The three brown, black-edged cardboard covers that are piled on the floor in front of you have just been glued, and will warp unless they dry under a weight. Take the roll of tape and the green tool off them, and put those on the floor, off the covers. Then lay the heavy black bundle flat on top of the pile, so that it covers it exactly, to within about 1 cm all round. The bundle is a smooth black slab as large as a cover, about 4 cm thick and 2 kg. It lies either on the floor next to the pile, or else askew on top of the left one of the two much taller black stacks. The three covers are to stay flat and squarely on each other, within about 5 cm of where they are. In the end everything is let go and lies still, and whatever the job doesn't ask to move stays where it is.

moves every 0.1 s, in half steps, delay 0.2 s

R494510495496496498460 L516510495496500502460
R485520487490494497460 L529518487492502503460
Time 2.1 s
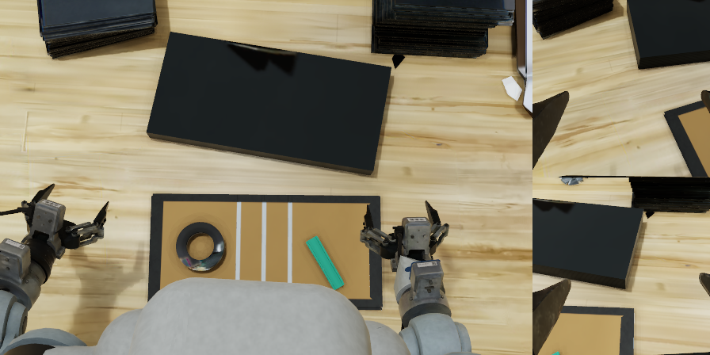C579 R555811301495559580600499507102e571733157 L419811306526560576595499469102e396723169

R466542473477486494460 L572538474484506505460
R451556464469478491478 L599556463477506510479
R443560463469476491490e544522538 L623558459475508508491
R443560465469476491500 L621556461477508508500
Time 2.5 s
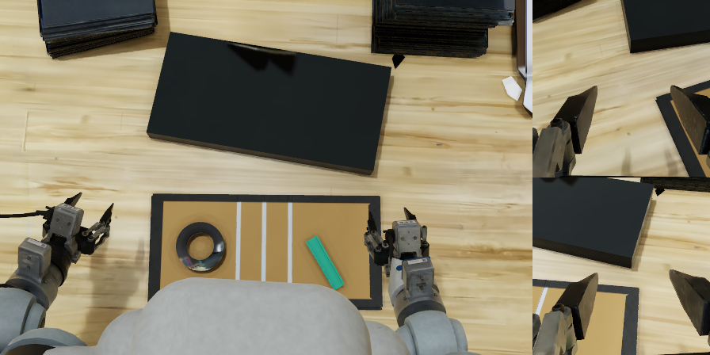C579 R551818296492569572599497514057e574734159 L427818301523568569595501468057e397725170

R442566461467476491500 L619558461477508508500
R443564463467476491500 L621560459474508506500
R442564461465476491500 L621558461474508506500
R452572454463468485500e690496768 L619560459475508508500
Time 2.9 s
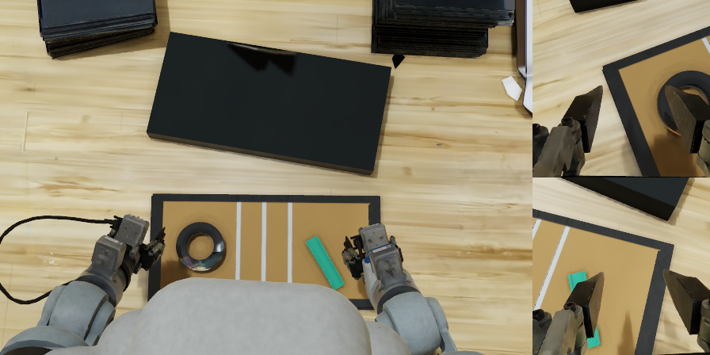C579 R540832288487585551595497530051e584739171 L449831292520582554593501463052e401735175

R462570451467470485500e613498735 L602550467481506508500e398544664
R479560464473474484500e555498688 L575550465483512514500e416540668
R487536485485484489500 L558536473489512507500
R490518497494490495500 L535518491494506503500
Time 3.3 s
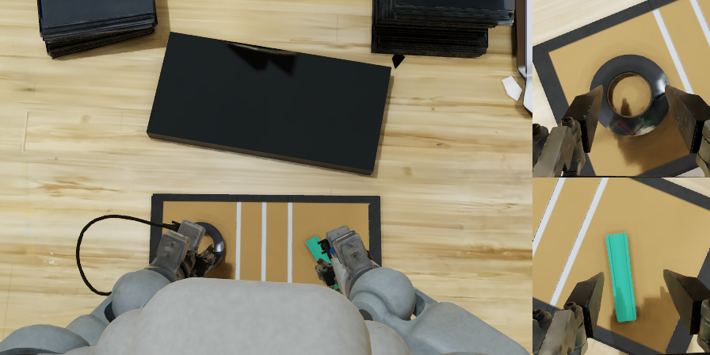C579 R529844279486595528589501545051e611741208 L469842285517591539592500461052e396746193

R494508495 L512510495e495508531
L506502499e492502521
hold
hold
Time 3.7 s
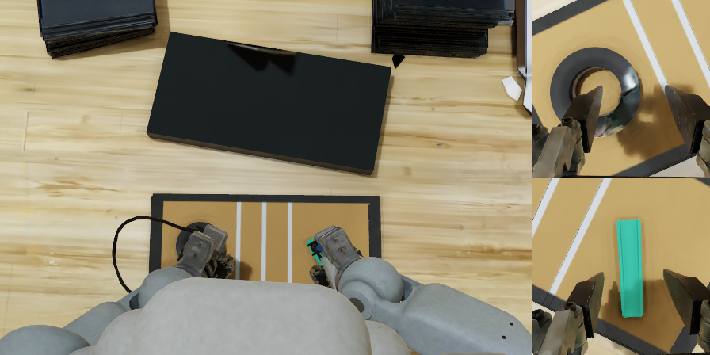C579 R528847277487597522587500550051e613741222 L476846282516593534591500458052e393750206

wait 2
R500516502 L500516500
R498530502 L500530502
R500550502 L500550502e494508541
R500562502e491508539 L502562502e494510549
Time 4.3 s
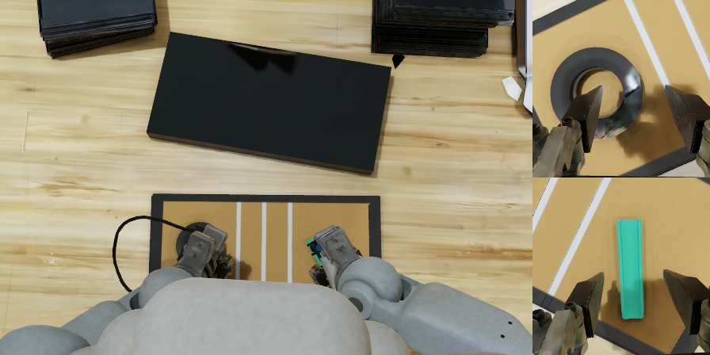C579 R528849277487597522586500550051e612742223 L476848282516593534591500458052e392750208

R504552500e496502545 L494552501
R504534502 L498534496
R500514500 L502514500
R500504500 L504504500e497500516
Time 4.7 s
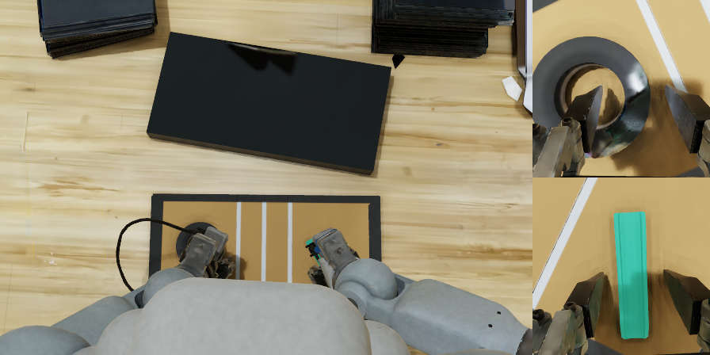C579 R528859278488597522587500550051e611743227 L475857283516593534591500458052e392751214

L504500502e495500514
hold
hold
hold
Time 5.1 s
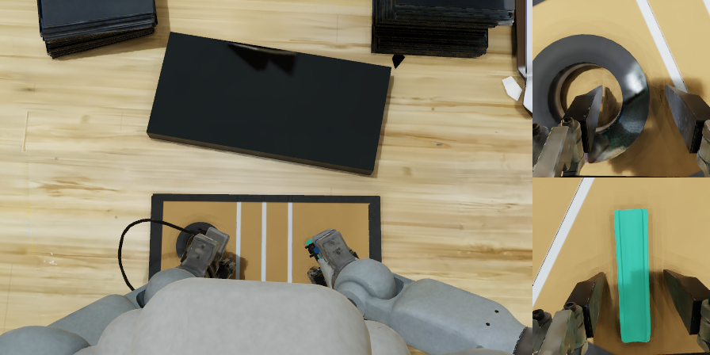C579 R527860277488597521586500550051e610744228 L476859283516593534591500458052e392752216

hold
R500500500502502500460 L500500498500502500460
R500500500502502500460 L500500498500502500460
R500462496500500500460e519478516 L500460500500502502460
R500420498500500500476e532462521 L502420502500500500479e468478519
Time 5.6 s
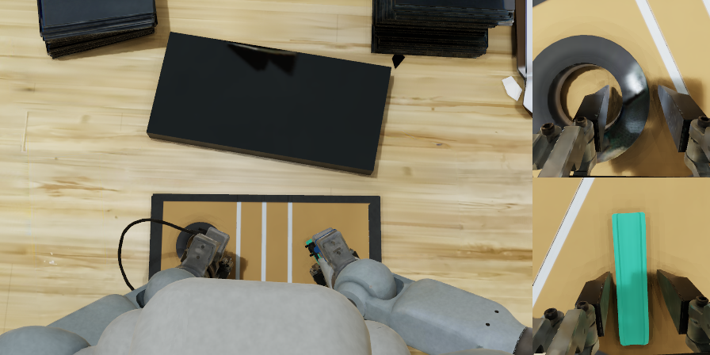C579 R528860278488597522587500550033e611743228 L476859283516593534590500457031e391751216

R495436508502498502476 L509436507502500498479e472482521
R488474505502498504476 L507474509504502498479
R498498498 L504496498
hold
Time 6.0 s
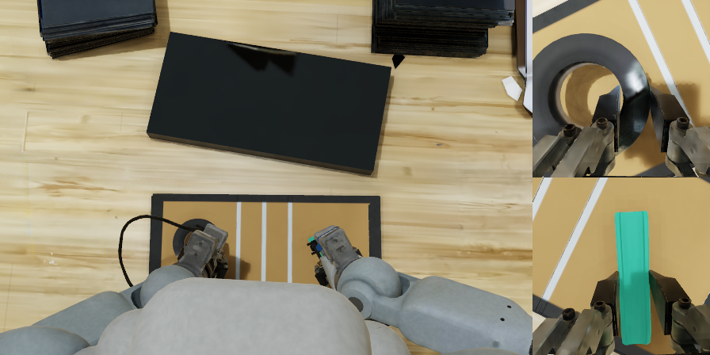C579 R528850278487597522587500550025e614739231 L476849283515593534590501457022e388749218

hold
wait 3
R516500505 L486498505500502500490
R531500509 L471498511
R572498524 L426498529500506502490
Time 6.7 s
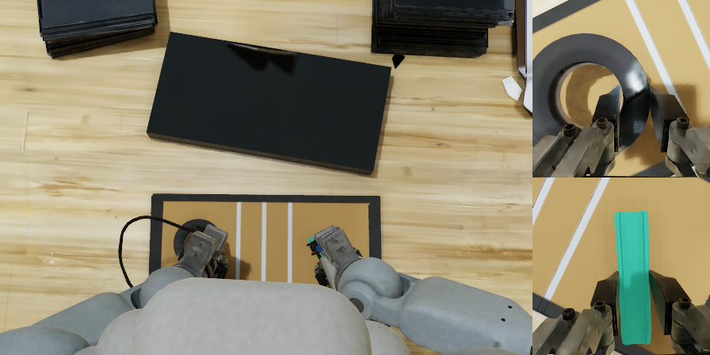C579 R528850278487597522587500550025e615738231 L476849282516593534590500457022e386747219

R604496537e550428518 L397496543500508500490e420424555
R627496547e552418516 L374494553502508502490e417408559
R622496544 L380494549502510502490
R620498540 L383496540500510502490
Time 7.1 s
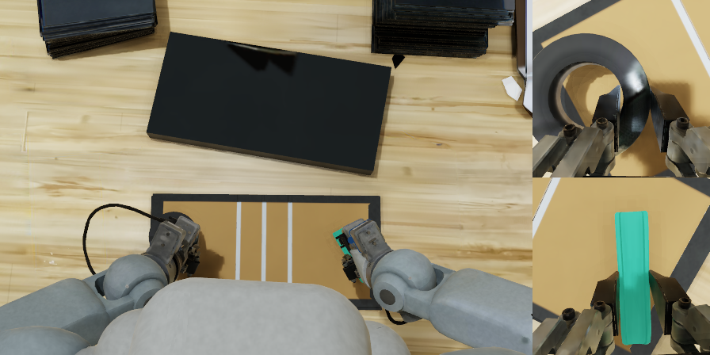C579 R543850282486597522587501550025e622728232 L460848287518593533588499452022e376737224

R624498541 L378496547502510504490
R624500543 L376498551502510504490
R624502545 L376504547500508502490
R604522537 L395522541502506502490
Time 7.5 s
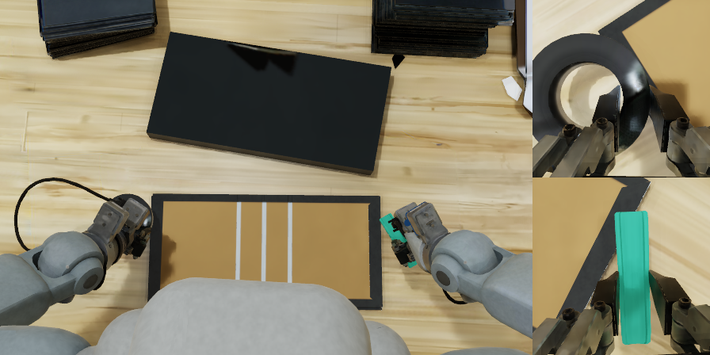C579 R566849289486597522586501551025e629715231 L438847295521593531584499445022e365721231

R583540531 L415540534502506504490
R546552516 L453552516
R521554506 L479554508500502502490
R504540500 L496540502
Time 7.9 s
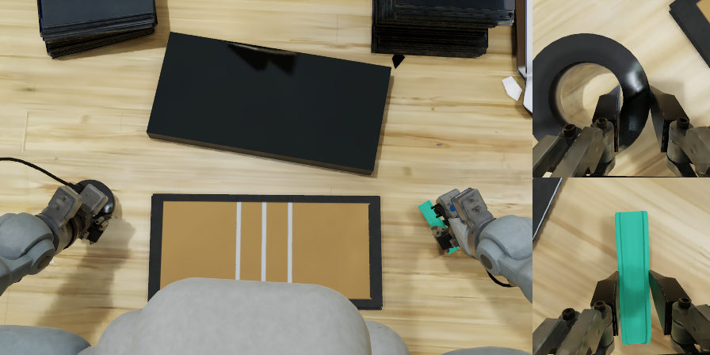C579 R584854295487596523586500550025e630712231 L419853301522593531580501440022e362715233

R504528496 L494526503500502500490
R502514498 L497512506
R498506498 L498504504
hold
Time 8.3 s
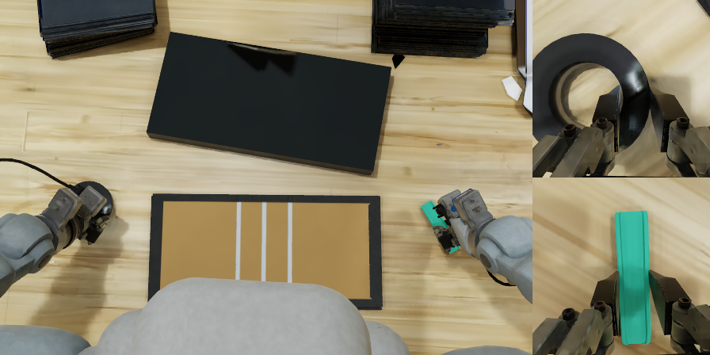C579 R586861296487597523587500550025e628716233 L418860302522593530579501439022e364720234

hold
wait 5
R500500500500500500540 L502500500500500500540
R500500500500500500540 L502500500500500500540
R500500500500500500540 L500500500500500500540
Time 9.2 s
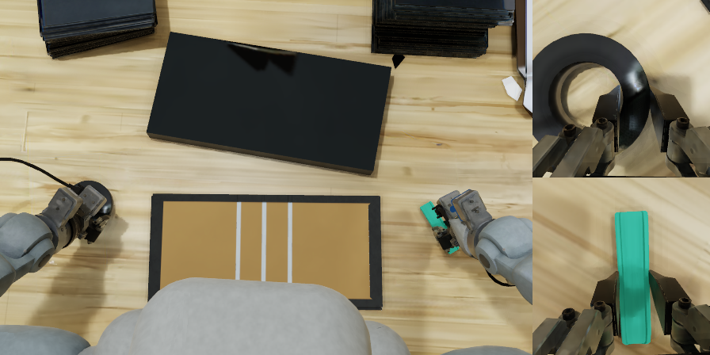C579 R586862296487597523587500550027e628717233 L418860302522593530579501439025e364720234

R500500500500500500540 L500500500500500500540
R500500500500500500539 L500500500500500500540
R500500500500500500527 L500500500500500500529
R500500500500500500512 L500500500500500500514
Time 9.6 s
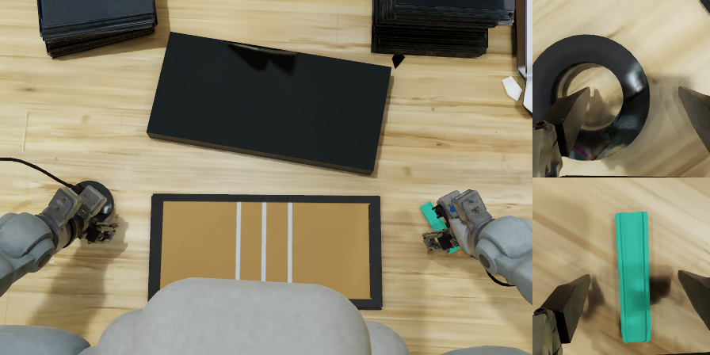C579 R586862296487597523587500550082e628717233 L418860302523593530579501439080e364720234

hold
hold
hold
hold
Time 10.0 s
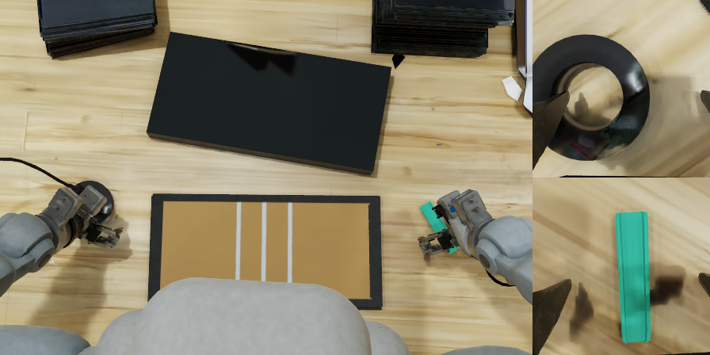C579 R586862296487597523587500550101e628716233 L418860302523593530579501439101e364719234

R500468500 L500468500
R500436500 L500436500
R486420525500500504500 L513422529498504496500
R468420547501500510500 L533428553495508492500
R448434573503500516500 L546442592497510488500
R445450585503500516500 L547458606495512488500
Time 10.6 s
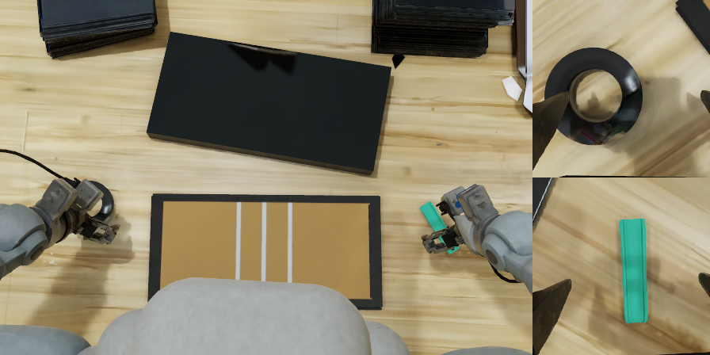C579 R584851297485597521587502550101e631711232 L420849304525593527578498437101e362714235

R436470592503500516500 L550478616495510490500
R436484596503500514500 L549488620497510490500
R438494596501500514500 L550498616495510490500
R438494598503500514500 L544502617493510491500
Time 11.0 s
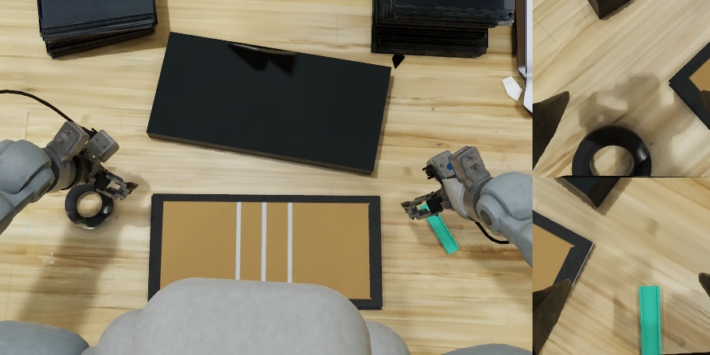C579 R572843312474594522585512551101e629713237 L431842324535592520571488431101e367721245

R442502597503502514500 L544506617493510491500
R442508593501500514500 L540514615493510493500
R455514580501500512500e462526566 L532520596495506492500
R470518567501502508500e467516559 L521524576495504494500
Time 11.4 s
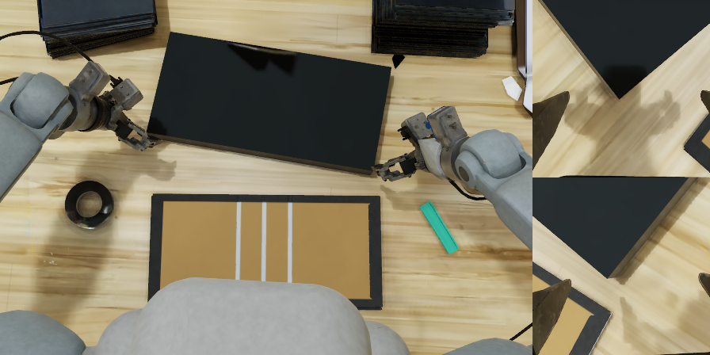C579 R557843330464590522583521551101e622722248 L443842346544589512563479425101e379732263

R487518539 L502524546
R490510525500500502500 L499514530498500500500
R497504512 L495508510
R503500508 L496506502
